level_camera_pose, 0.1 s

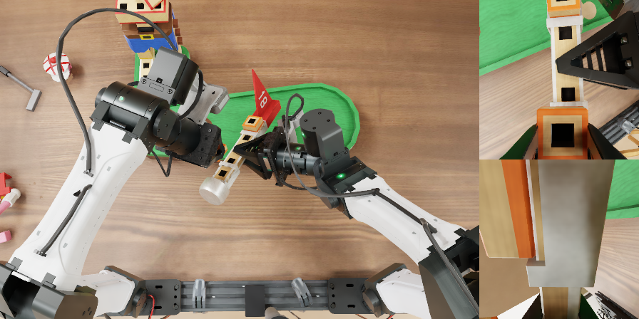R -5 763 240, -88 41 23, 27 85 -45, 16. L -54 691 221, 42 91 4, 84 -37 -39, 31. Camera 907, -1 96 28, 100 1 0
R499691310412541523527585455016 L486673305542591504584463461031

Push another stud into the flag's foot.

R499688313412539528525587458000 L487671305544590506583462460019
